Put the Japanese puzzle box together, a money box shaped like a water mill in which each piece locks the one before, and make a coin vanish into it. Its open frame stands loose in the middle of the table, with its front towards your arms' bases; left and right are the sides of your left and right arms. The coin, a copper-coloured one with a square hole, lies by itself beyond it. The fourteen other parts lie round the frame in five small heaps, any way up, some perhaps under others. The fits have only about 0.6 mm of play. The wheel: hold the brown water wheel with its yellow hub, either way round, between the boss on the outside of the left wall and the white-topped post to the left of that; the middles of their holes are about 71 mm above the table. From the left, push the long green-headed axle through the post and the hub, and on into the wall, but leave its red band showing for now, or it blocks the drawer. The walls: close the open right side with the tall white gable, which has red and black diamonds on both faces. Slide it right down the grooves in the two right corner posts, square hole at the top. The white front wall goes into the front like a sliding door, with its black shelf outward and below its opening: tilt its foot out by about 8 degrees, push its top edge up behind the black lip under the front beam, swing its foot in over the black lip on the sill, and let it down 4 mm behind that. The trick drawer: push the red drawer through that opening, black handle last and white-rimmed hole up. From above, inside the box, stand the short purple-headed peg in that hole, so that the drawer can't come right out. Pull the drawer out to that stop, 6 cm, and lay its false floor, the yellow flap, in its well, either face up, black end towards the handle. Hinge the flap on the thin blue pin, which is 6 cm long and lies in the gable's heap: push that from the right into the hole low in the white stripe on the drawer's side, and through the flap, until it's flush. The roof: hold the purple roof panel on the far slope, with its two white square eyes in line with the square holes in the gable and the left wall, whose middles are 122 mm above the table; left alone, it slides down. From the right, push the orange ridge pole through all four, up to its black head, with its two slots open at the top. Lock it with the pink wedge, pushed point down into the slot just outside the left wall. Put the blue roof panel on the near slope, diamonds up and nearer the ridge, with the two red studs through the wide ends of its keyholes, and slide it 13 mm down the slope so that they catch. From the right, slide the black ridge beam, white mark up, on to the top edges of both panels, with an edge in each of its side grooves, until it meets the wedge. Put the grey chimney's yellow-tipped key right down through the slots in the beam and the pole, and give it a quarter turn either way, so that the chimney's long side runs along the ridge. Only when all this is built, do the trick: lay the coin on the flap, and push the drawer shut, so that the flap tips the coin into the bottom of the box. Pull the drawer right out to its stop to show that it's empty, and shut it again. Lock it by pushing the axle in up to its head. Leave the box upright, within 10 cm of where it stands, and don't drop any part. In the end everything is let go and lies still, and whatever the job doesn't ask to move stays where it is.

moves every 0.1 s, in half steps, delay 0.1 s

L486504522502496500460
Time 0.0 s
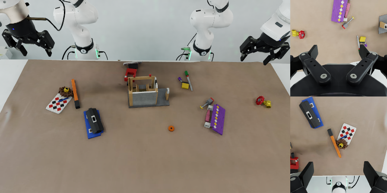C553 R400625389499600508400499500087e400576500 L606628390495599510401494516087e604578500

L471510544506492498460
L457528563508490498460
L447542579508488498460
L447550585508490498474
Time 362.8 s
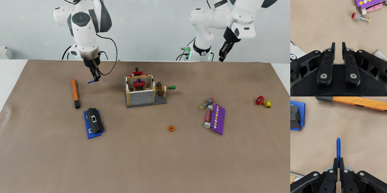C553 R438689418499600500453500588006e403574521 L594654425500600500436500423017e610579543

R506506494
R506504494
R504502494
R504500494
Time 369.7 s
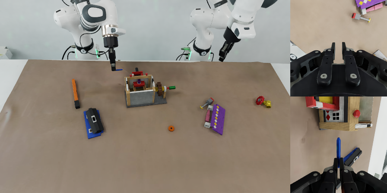C553 R460687431510568427509427433006e389578542 L594654425500600500436500423017e610579543

R510556500
R522542498
R528530498
R528524500
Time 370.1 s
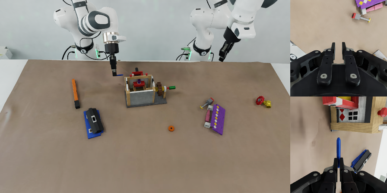C553 R461696432510570429509428431006e396576534 L594654425500600500436500423017e610579543

R522516498
R522508498
R522502498
R524498500
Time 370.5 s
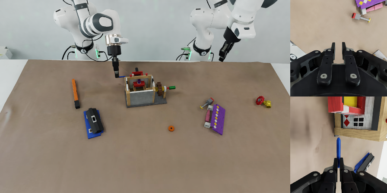C553 R464698432511570429509429430006e398575530 L594654425500600500436500423017e610579543

R524496502
R526496504
R524498506
R520498506
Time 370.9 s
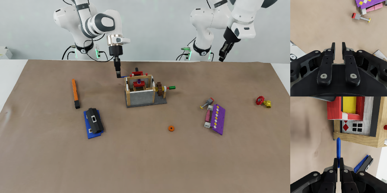C553 R467698432511569429510428431006e400575529 L594654425500600500436500423017e610579543

R514500506
R510500506
R508500506
R508498506
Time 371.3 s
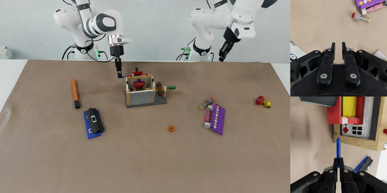C553 R468698432511570429510428431006e400575528 L594654425500600500436500423017e610579543

R508498506
R506498504
R504498502
hold
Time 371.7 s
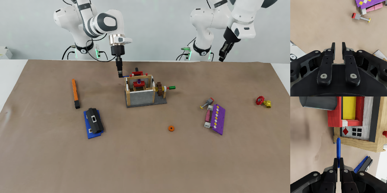C553 R469698432510569428509428432006e400575528 L594654425500600500436500423017e610579543

hold
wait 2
R502500500
R506500498500498504495
R506500498
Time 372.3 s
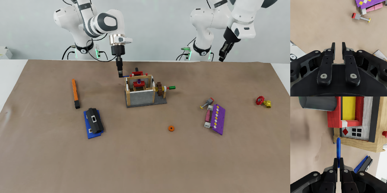C553 R469698432510569428508428432006e400575528 L594654425500600500436500423017e610579543

R504500498
hold
hold
R506500500
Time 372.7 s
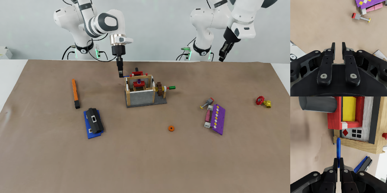C553 R469698432510569428509428432006e400574528 L594654425500600500436500423017e610579543

R512500502
R512500502
R508502500
hold
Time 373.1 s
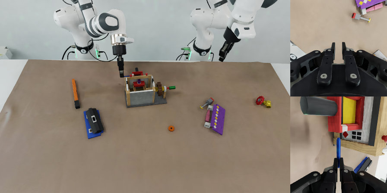C553 R471698433510569428510428432006e401574527 L594654425500600500436500423017e610579543

hold
R504500500
R508500500
R510500500
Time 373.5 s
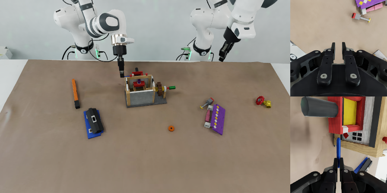C553 R471698433510569428510428432006e401574527 L594654425500600500436500423017e610579543

R512500500
R514500500
R514500500
R516500500
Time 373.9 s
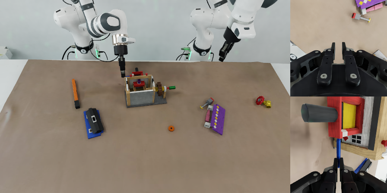C553 R473698433510569428510428432006e402574526 L594654425500600500436500423017e610579543

R518500502
R514500502
R516500502
R518500500
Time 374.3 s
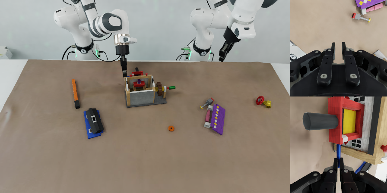C553 R475698433510569428510428432006e402574525 L594654425500600500436500423017e610579543

R516500500
R518500500
R518500500
R516500502
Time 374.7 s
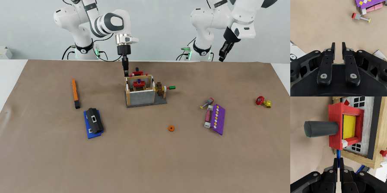C553 R477698433510569428510428432006e403574524 L594654425500600500436500423017e610579543

R518500502
R518500502
R516500500
R512500500
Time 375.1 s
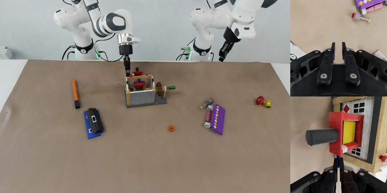C553 R480698434510569428510428432006e404574523 L594654425500600500436500423017e610579543

R506500500
hold
hold
hold
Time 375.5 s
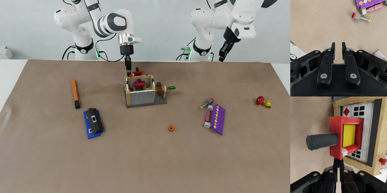C553 R481698434510569428510428432006e405574522 L594654425500600500436500423017e610579543

R500498498500500500516
R500498498500500500516
R500498500500500500516
hold
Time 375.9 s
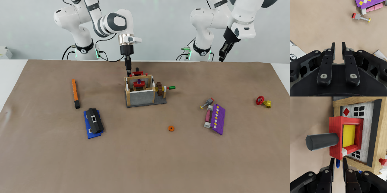C553 R481698434510569428510428432022e405574522 L594654425500600500436500423017e610579543

hold
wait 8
R498484516
R496470530
R483456536
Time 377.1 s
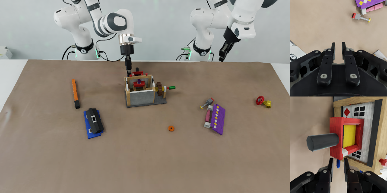C553 R481698435509571430510429430022e404574524 L594654425500600500436500423017e610579543

R467442533500500500500
R438452507502502500500
R422464485504502498500
R418480473506502496500
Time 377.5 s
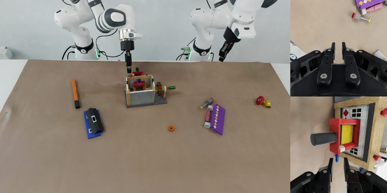C553 R478692436507572431511431429022e400575528 L594654425500600500436500423017e610579543

R438492481506502496500
R454508487506502496500
R468518492
R472524492504500498500
